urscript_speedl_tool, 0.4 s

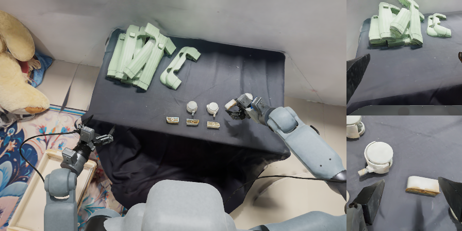R 280 1100 568, -42 71 56, 66 -19 73, 69. L -260 1006 453, 35 24 91, 93 1 -36, 101. Camera 1168, 1 91 42, 100 -2 0

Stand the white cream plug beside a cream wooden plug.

speedl(in_tool([-0.021, 0.028, -0.009, -0.04, 0.06, 0.28]), a=5) # right
rq_move(72) # right
speedl(in_tool([0.000, 0.000, 0.000, 0.00, 0.00, 0.00]), a=5) # left
rq_move(0) # left
